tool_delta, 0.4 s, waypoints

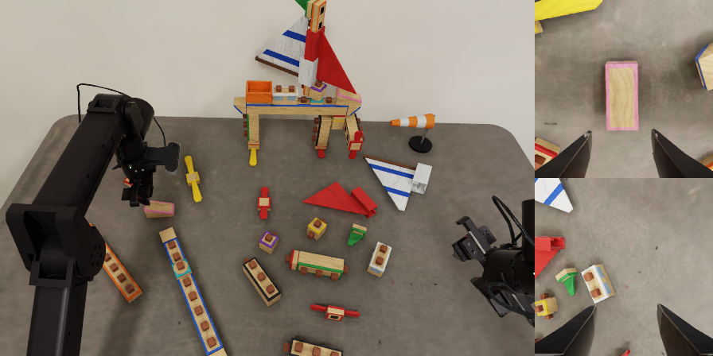R 335 534 262, -1 87 48, 52 42 -75, 44. L -264 640 492, -1 100 2, 8 2 -100, 45. Camera 716, 1 76 65, 100 -1 0

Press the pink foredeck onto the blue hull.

R500500500500500500501 L500500506500500500501
